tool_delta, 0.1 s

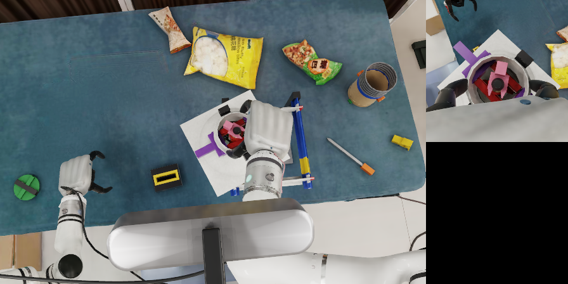R 48 699 181, -48 87 14, 30 1 95, 82, tips -2 82 136, -11 153 147, -18 69 92, -34 75 80, -50 77 69. L -296 995 141, 50 86 14, -27 1 96, 82, tips 2 80 135, 15 151 146, 21 69 88, 37 74 78, 53 78 69. Camera 1119, 0 97 23, 100 0 0

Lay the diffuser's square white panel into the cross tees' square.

R483510491494500509453t500500500i500500500 L486492526500496500506t500500500i500500500m500500500
